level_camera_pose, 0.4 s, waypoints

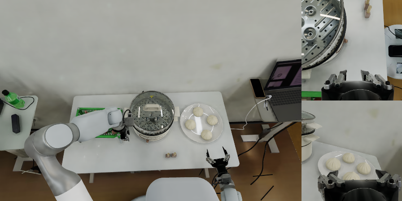R 409 1174 326, -1 32 95, 96 -25 10, 90. L -123 1150 388, 18 98 0, 1 0 -100, 38. Camera 1348, 1 87 49, 100 -1 0
R602794331499532595596475510090 L469788347518598500501500400038

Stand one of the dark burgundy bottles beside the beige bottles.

L431779360516599500499500400039
